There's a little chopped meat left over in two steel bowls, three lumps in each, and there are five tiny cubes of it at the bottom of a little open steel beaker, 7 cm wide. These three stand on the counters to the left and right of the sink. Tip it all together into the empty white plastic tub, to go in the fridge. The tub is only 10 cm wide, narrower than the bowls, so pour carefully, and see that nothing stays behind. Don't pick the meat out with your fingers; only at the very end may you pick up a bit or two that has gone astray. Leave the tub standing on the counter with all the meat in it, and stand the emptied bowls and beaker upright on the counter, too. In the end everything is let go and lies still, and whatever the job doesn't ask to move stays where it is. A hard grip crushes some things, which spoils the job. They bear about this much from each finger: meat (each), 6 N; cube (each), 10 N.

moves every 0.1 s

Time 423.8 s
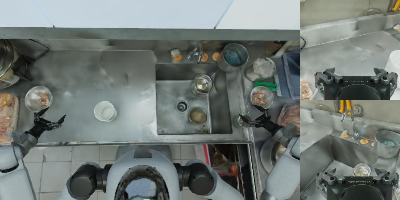C578 R639737291457558569585500553102e623706165 L383734286530558576593499464102e389703144

L494501503500498499500e498500501
L476505512501493496500e493498506
L451512522501485492500e486497511
L426523525500478490500e481495516
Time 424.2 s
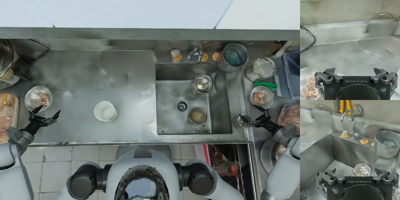C578 R639737291457558569585500553102e623706165 L370737292523555581597492478102e385702147

L409536522498473490500e479494519
L400548513496471490500e478493521
L400554502494471492500e479493522
L407554491492472494500e482494520
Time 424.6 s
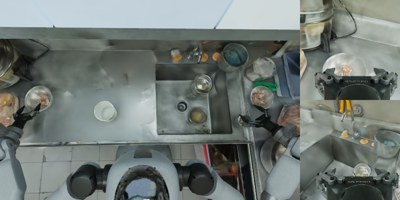C578 R639737291457558569585500553102e623706165 L332754297497557582596479518102e377700155

L427545486492478496500e486495516
L454530487495486498500e492497510
L480513493498494500500e497498504
L495504498
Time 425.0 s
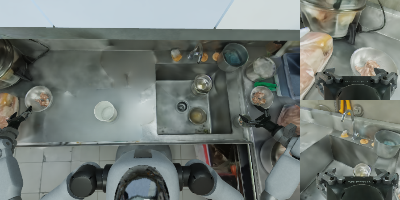C578 R639737291457558569585500553102e623706165 L316764293485562577591478535102e374699159

hold
hold
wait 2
L498503503500500500460
L497506506500500500460
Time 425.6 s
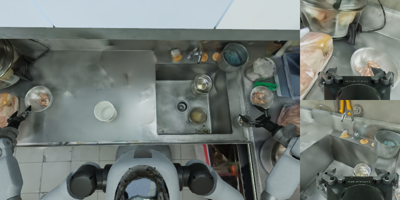C578 R639737291457558569585500553102e623706165 L315765294485562577591479535083e373698160

L496509508500500499460e490486511
L495510510500500499461e488483513
L495511506499500500472
L496510505499500500484
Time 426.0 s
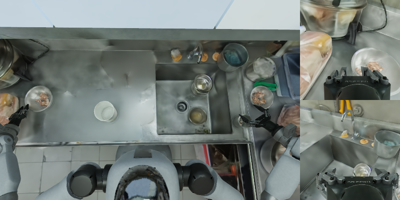C578 R639737291457558569585500553102e623706165 L314769297486563577591478535036e369695164

L496509508
L497507510e492492511
L497507509e492491512
L497511508
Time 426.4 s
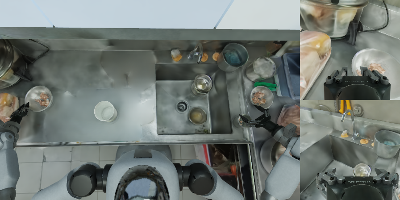C578 R639737291457558569585500553102e623706165 L313772301486563577591478535034e366693169

L498509507
L498507506
L498505507
L498503505500499500466
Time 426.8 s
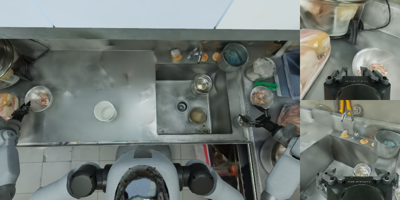C578 R639737291457558569585500553102e623706165 L312774304486563576591478535028e365693172

L499501502500499500466
L500500500500500500478
hold
hold
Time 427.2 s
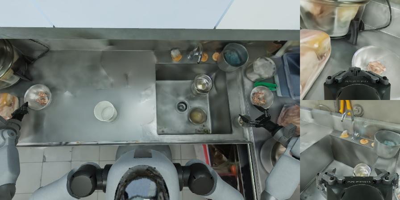C578 R639737291457558569585500553102e623706165 L312774304485563576591478536003e365693172

hold
hold
L501494500
L501487500
L505470504503505503498
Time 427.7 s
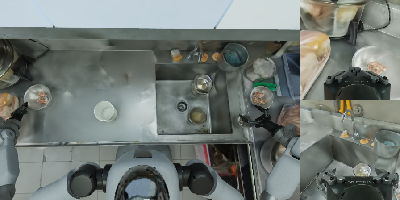C578 R639737291457558569585500553102e623706165 L313771304486563576592479534003e365692171

L510458508505510506498e503489492
L511463509505510505498e502489494
L510473508504509504498
L505487503502504502498
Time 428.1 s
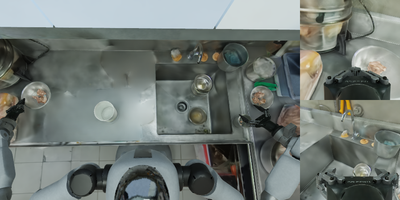C578 R639737291457558569585500553102e623706165 L317759307493558581596483521003e366690170

L500494501
L500498500
L500498501
L500498501
L499498501
L500498501
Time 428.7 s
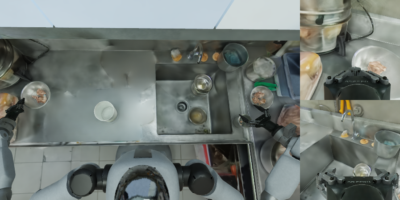C578 R639737291457558569585500553102e623706165 L317759307492558581596483521003e366690169

hold
hold
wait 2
L508497506501503501498e500502500
L533489521505510502498e499509503
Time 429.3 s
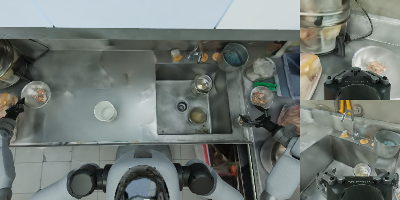C578 R639737291457558569585500553102e623706165 L319757309494557582597484518003e366691170

L568477540510521504498e499518507
L602463552513530506498e498526512
L626450552516537509498e497530518
L643439542519542513498e497531522
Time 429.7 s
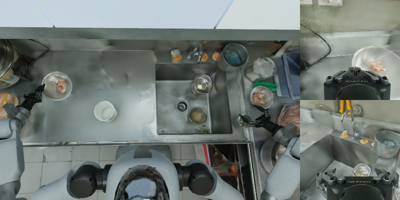C578 R639737291457558569585500553102e623706165 L360742327526542587596497472003e365701174

L646438524520543517498e497531526
L640440505520542520498e497528529
L625449489519539523498e497524530
L603461480517534524498e497519530
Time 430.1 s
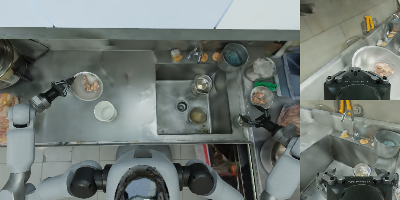C578 R639737291457558569585500553102e623706165 L412721328561535571562536430003e364711185

L579473477515528522498e498513527
L554482481512520518498e498508521
L530491488507511511498e499505513
L512496495502505505498e499502506
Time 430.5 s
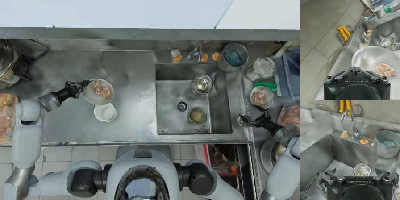C578 R639737291457558569585500553102e623706165 L432715321569540560534556424003e364715192

L503500499
hold
L499502501
L499501501
L499501501
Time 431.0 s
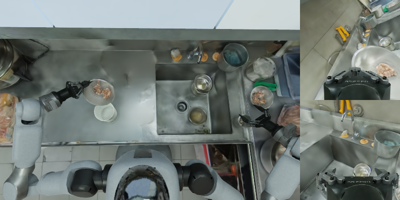C578 R639737291457558569585500553102e623706165 L432715321570540559532556424003e364715192

hold
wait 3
L499499496504499500498
L500498492509499501498
L502497488512499501498
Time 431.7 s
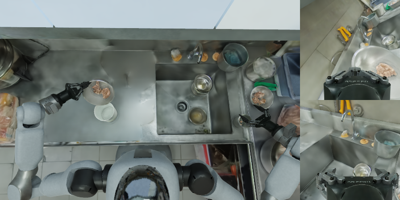C578 R639737291457558569585500553102e623706165 L431715319568537563532563429003e367720188

L503496486513499502498
L502495485513499502498
L503495484513499502498
L503496484512499502498
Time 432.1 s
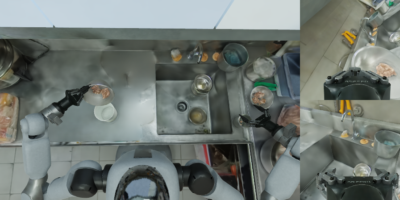C578 R639737291457558569585500553102e623706165 L432713314566527570531575442003e376730178

L503497484512499502498
L502497490508499501498
L503498489508499501498
L503498487511499502498
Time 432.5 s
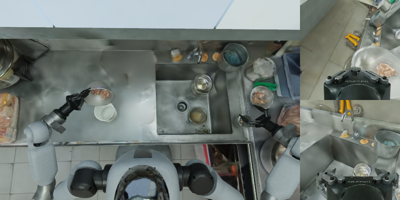C578 R639737291457558569585500553102e623706165 L432713309564519575530584454003e386736171

L503500487509500501498
L503498487509500501498
L502498486511499502498
L503498485511499501498
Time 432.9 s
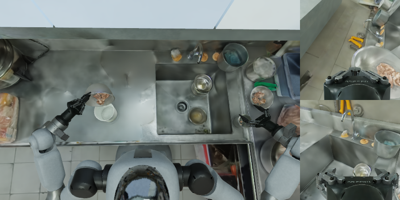C578 R639737291457558569585500553102e623706165 L433713304563510577527590466003e398742163

L504497486510499501498
L504497487509499501498
L504497487509499502498
L504498487510499502498
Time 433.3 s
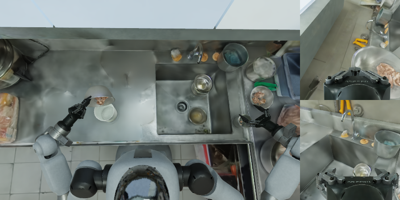C578 R639737291457558569585500553102e623706165 L434713298562501579525595479003e410746158

L504498486510499501498
L504498486509499501498
L504497487509499502498
L504498487510499502498
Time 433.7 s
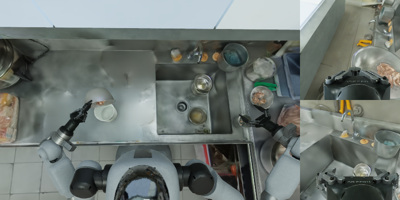C578 R639737291457558569585500553102e623706165 L434712294560493580522597492003e420745154

L503498486510499501498e418373440
L510504481510502503498e429384452
L513504477512503502498e455411469
L513504475513503502498e477441481
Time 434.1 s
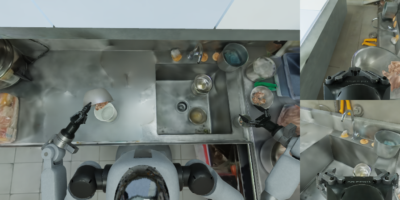C578 R639737291457558569585500553102e623706165 L435712290559484579518598506003e405720140

L510504477511501502498e495468488
L505505484508500501498
L502503487509499501498
L502503487510499501498e512504496
